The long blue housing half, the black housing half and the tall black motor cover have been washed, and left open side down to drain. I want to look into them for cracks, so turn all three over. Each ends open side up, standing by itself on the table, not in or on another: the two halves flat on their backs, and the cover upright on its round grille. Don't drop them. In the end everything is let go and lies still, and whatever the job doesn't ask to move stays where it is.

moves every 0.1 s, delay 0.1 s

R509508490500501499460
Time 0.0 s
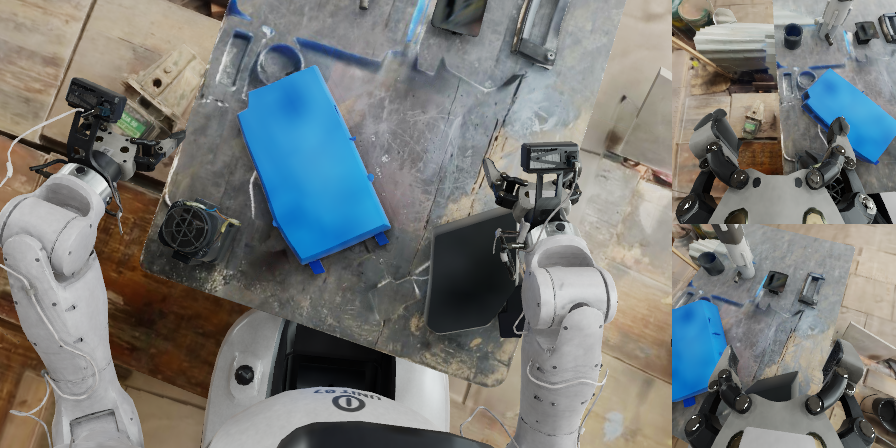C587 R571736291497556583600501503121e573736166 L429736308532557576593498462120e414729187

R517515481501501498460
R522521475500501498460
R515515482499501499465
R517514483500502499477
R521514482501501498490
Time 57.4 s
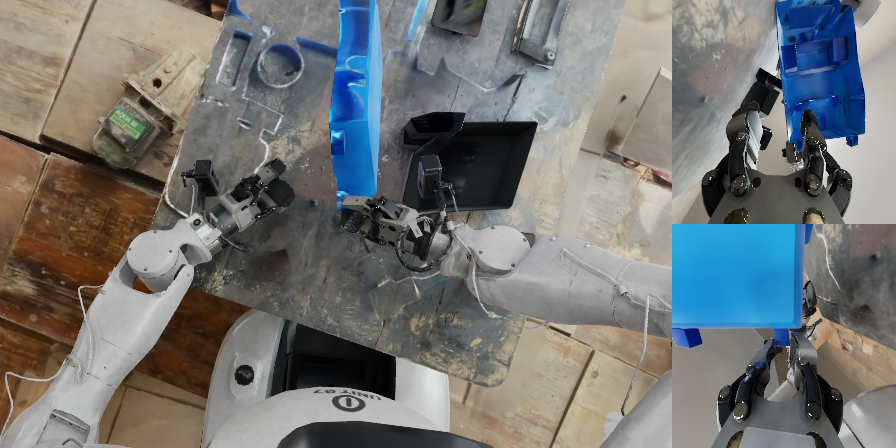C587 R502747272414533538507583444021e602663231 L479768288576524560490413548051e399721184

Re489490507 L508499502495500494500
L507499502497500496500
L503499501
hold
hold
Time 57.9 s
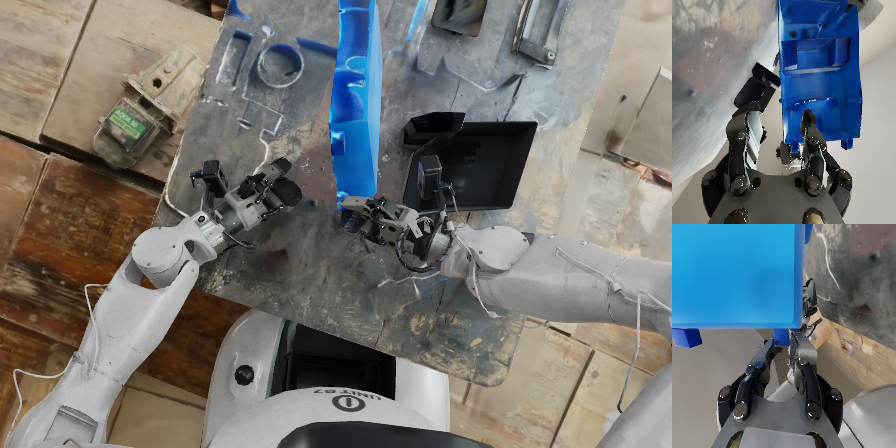C587 R503747272414533538507583444021e599661233 L481768288578522559484416552051e401723186

hold
L514502507499502497500
L527505514499504495500
L529505516499505495500
L528505517499504496500
L530506518499503496500
L528504515500503497500
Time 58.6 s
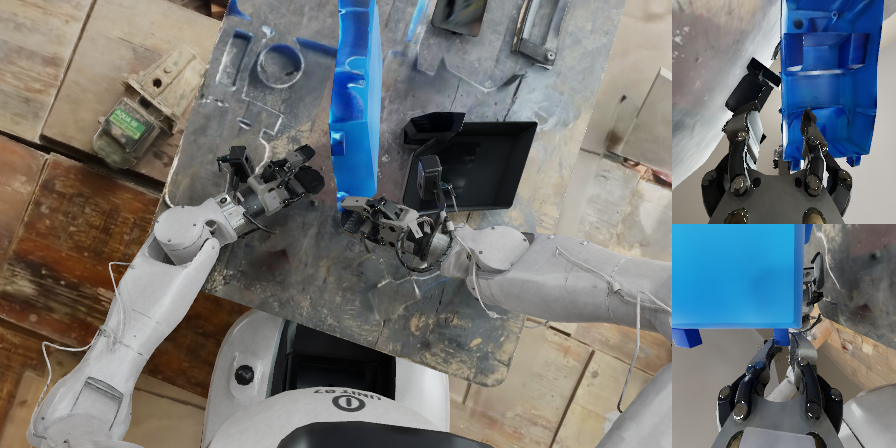C587 R502747272414533538507583444021e599661233 L493770294583518553482419555051e409727194

L522503514
L518502513500501499500
L517501510
L514501508
L508501505
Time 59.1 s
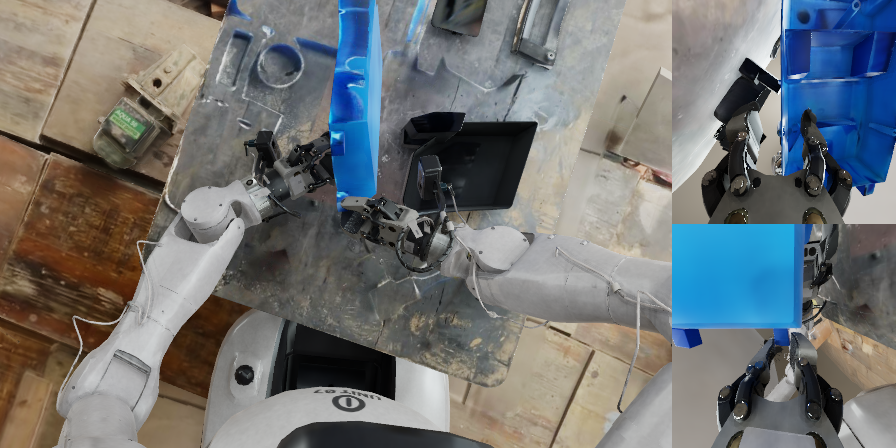C587 R502747272414533538507583444021e599661233 L503772300585516551481419556051e418729203

L506500505
L506501505
L507500504
L507500504
L507500505
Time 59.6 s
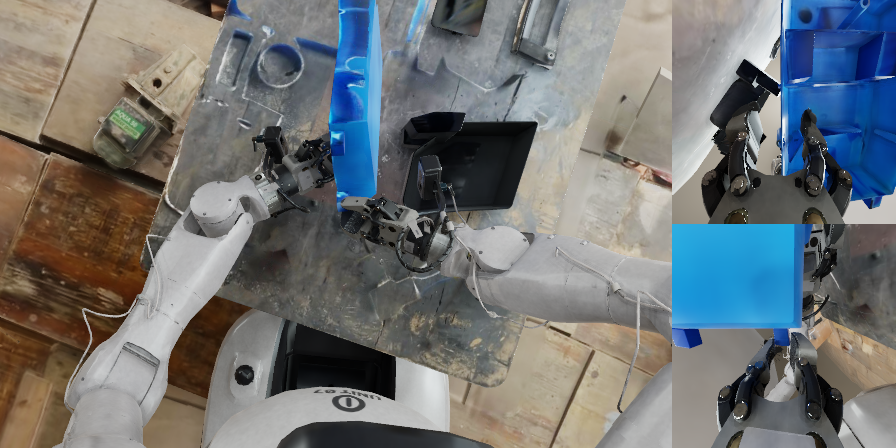C587 R502747272414533538507583444021e599661233 L506773302585516551481419556051e421729205

L507500505
L505500504
L503500502501500500460
L501500501501500500460
L501500500500500500462
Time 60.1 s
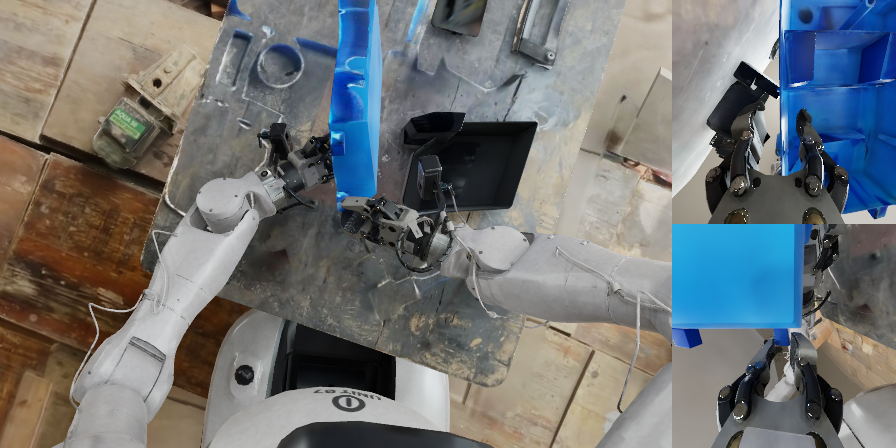C587 R502747272414533538507583444021e599661233 L508773304584516551481419556029e423729207

L501499500500500499481
L501499500500500499495
L501499500500501500495
L501499500500501500495
Le504501498
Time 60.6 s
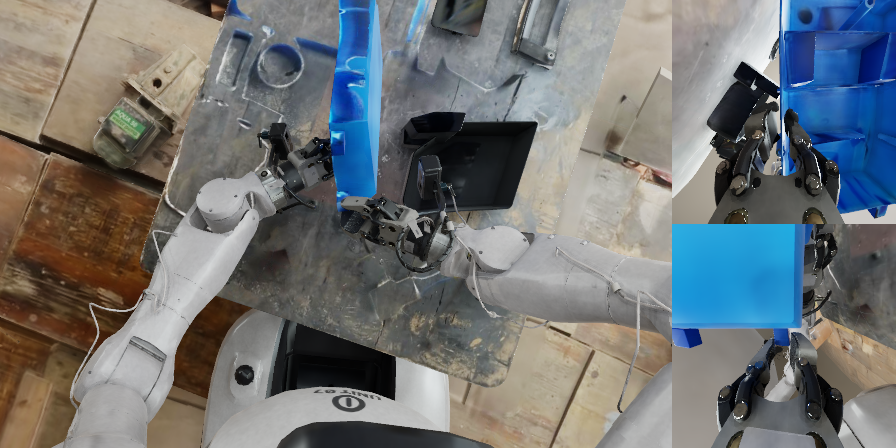C587 R502747272414533538507583444021e599661233 L508773304585515551481419556006e423729207

hold
hold
hold
hold
R500500500500500500522
R500500500500500500522
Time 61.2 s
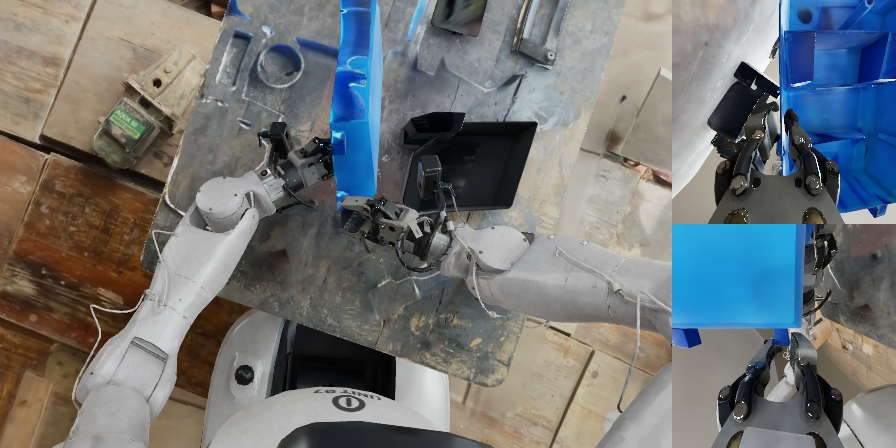C587 R502747272414533538507583444021e599661233 L508773304585515551482419556006e424729207

R500500500500500500518
hold
hold
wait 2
R512493494
R524487488
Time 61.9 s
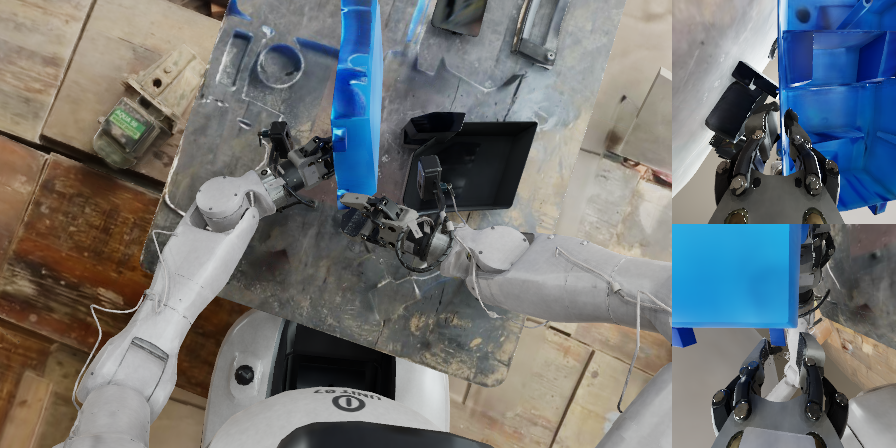C587 R502747272414533538507583444041e599661233 L509772304585515551481419555005e424729207

R531484487
R534476484 L495490500501501503496
R537469482 L491479500503502506496
R532467486 L487484501505502509496
R526469490 L487492501506502510500
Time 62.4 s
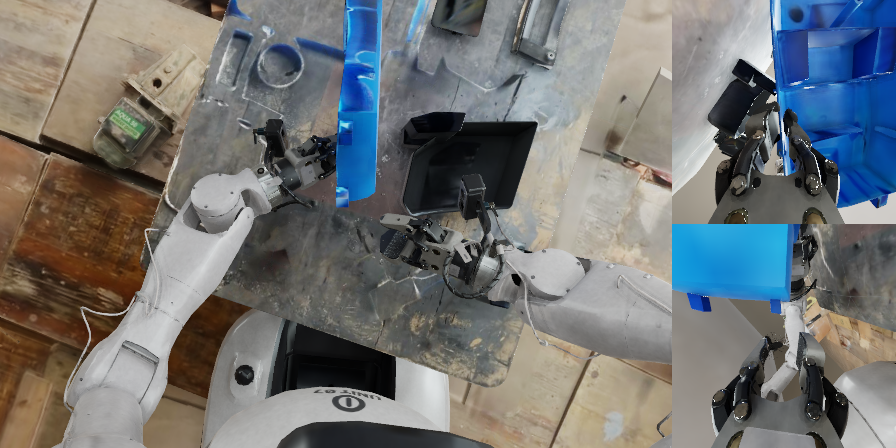C587 R518736262413534537508582444041e612650219 L506770303585520549488417555004e420729206

R523471490e521483458 L488496502506503509500
R514482495501501500540e514492472 L485499502508504512500
R505491501501501500540 L482501503509505515497
R500498501500500500540 L481499504509505516497
R500499501500501500540 L482499504509505516497
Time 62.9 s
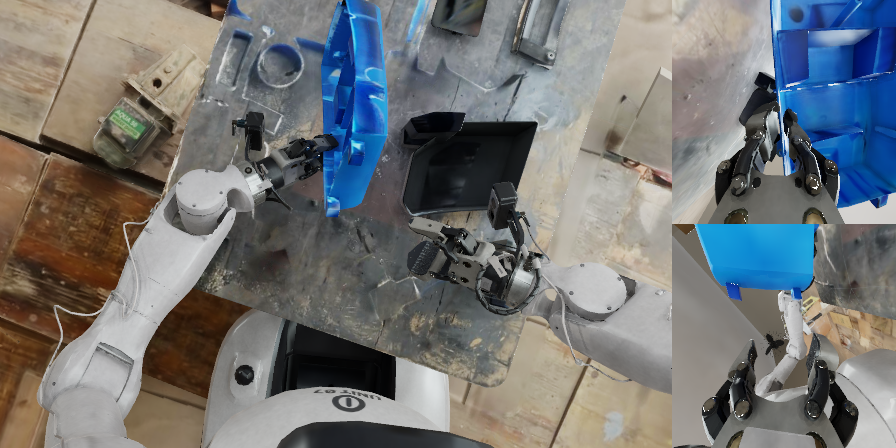C587 R526727259414534538508583444079e618644206 L499772302582536545512412546004e411725207

R500500501500501500536 L482499504510506516497
R500499501500500500521 L482499504510506516497
R500499501500500500507 L482498504509505516497e487492503
L483497503509506516497e488492503
L484496503509506515497
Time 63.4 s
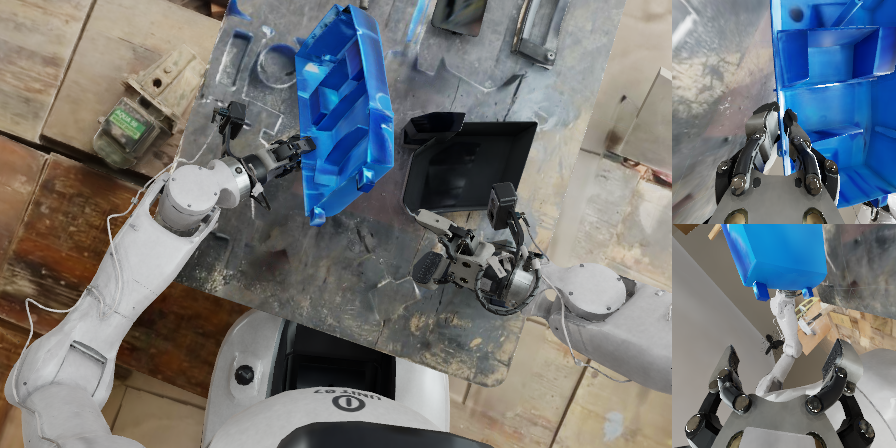C587 R525727259414534538508582444120e618644206 L489776302572554543544416531004e403721209

L483497503508506516497
L485496503508505516497
L486495503509506516497
L487495502509506516497
L486495502509506516497
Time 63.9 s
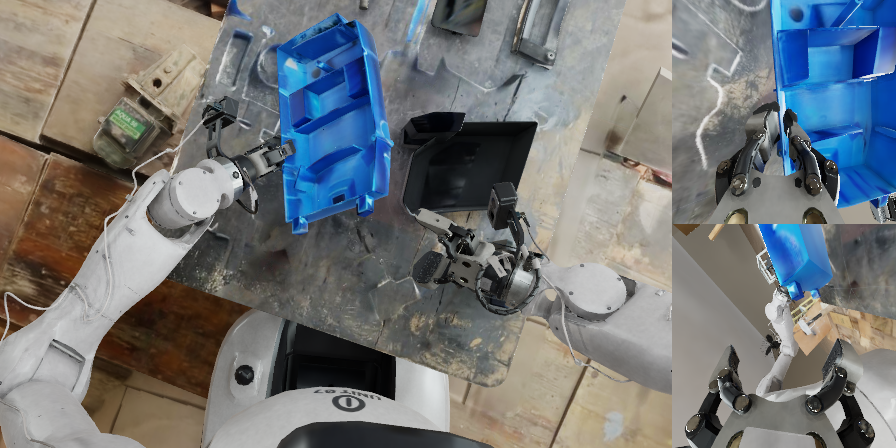C587 R525727259414534538507582444120e618644206 L479778301557569544571431516004e397716211

L488495501508506516497
L488496501508506516497
L490495500508507516497
L491496499507507516497
L492496499507507516497e498495505
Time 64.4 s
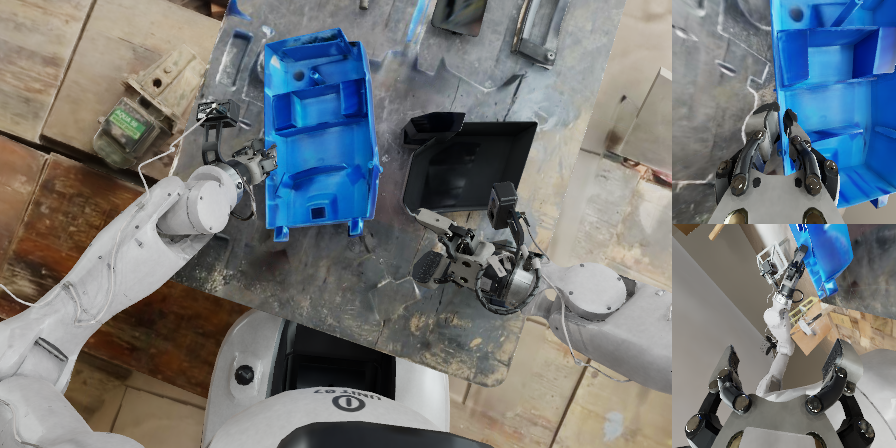C587 R525727259414534538507582444120e618644206 L471780300538579548590456501004e392711214

L492496499508507516497e499496505
L493498498507506515497
L494500497507506515497
L497505499506505512497
L500509499504504507497
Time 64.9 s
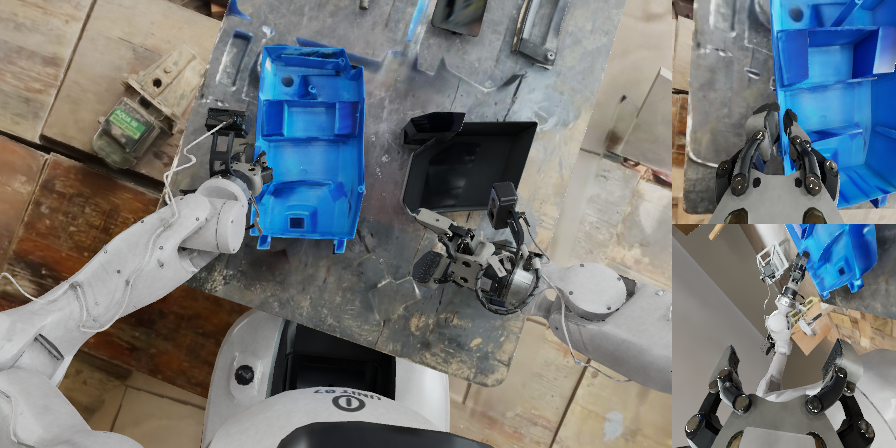C587 R525727259414534538507582444120e618644206 L466782298519582554598485488004e392709217

L501509500502503504497
L501506503502501502497
L503504504e506507496
L503503504e505508495
L502505501
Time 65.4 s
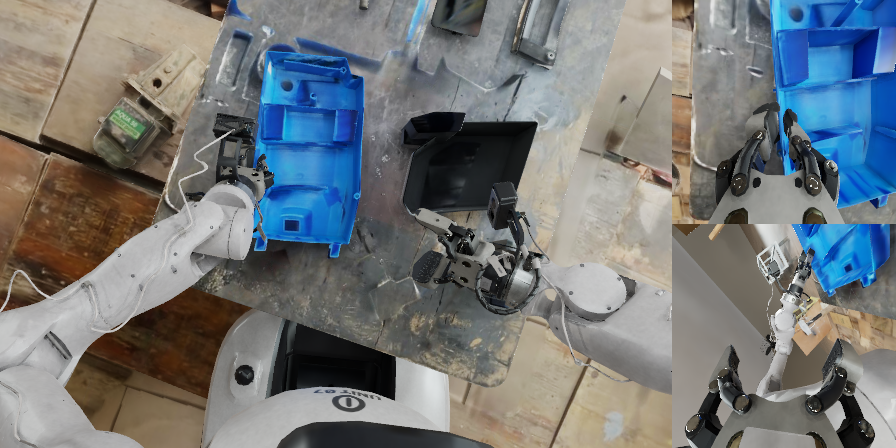C587 R525727259414534538507582444120e618644206 L465787297515582556599492485004e394710218

L502504502
L502504502
L502504501
L502502501
hold
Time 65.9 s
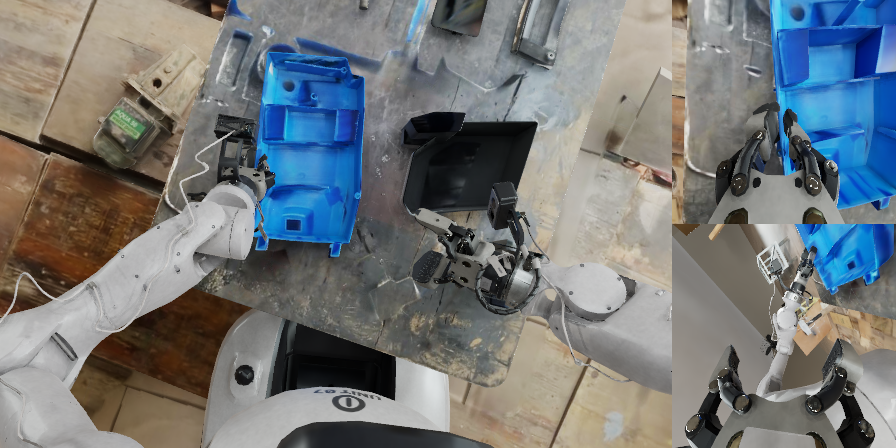C587 R525727259414534538507582444120e618644206 L465789298516581556598492485004e395712217

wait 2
L501501500500501500525
L501501500500501500525
L501500500500501500519
L502498501
L502498501
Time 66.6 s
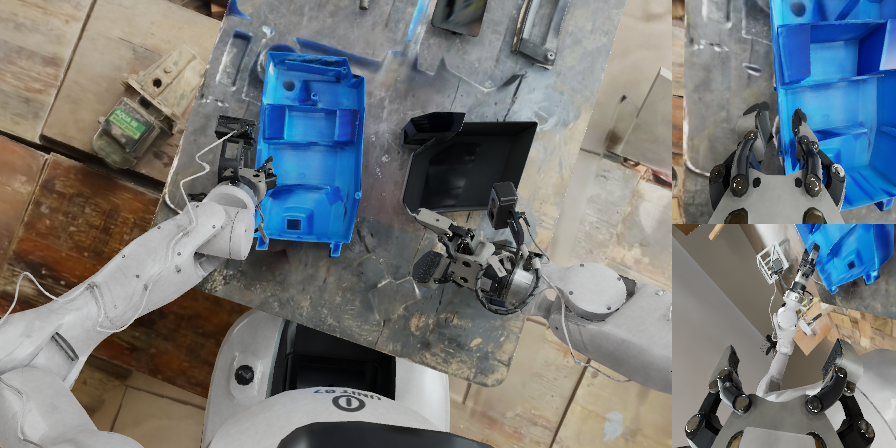C587 R525727259414534538507582444120e618644206 L465790297515582556598492484027e395712216

L502497502
L502497502
L499481492
L496465482
L495457480501500499540
L497455482500500499540
L498452487500501500540e484487492
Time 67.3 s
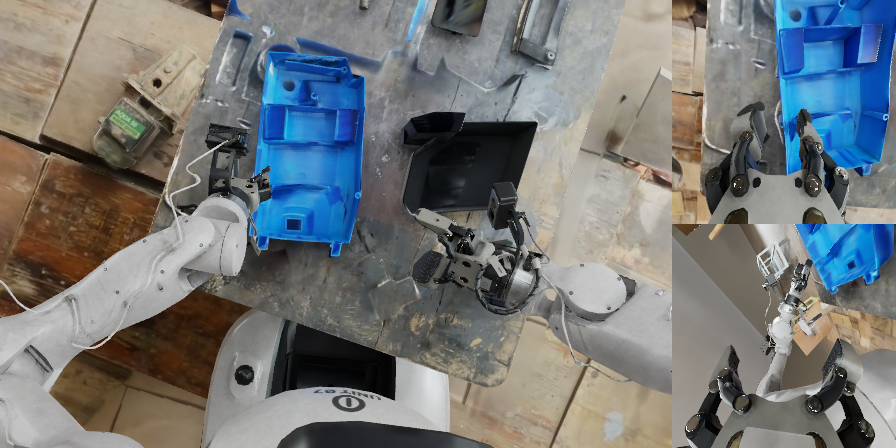C587 R525727259414534538507582444120e618644206 L463777291515582555599492485049e388707215

L499450491501501500540e487488494
L500470496502500498540
L501489499501500499535
L500499499500500500519
L501499500500500500508
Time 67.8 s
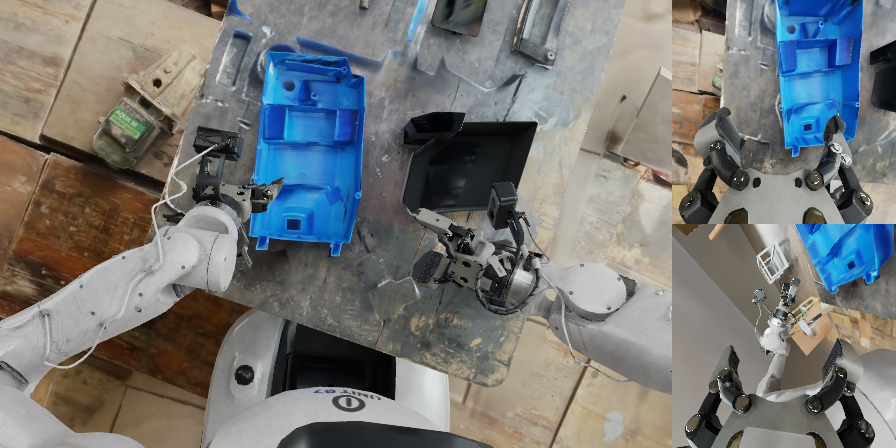C587 R525727259414534538507582444120e618644206 L462763287515582556598492485116e384702213

L501498501
L501498501
L501498502
L501498502
L501498501
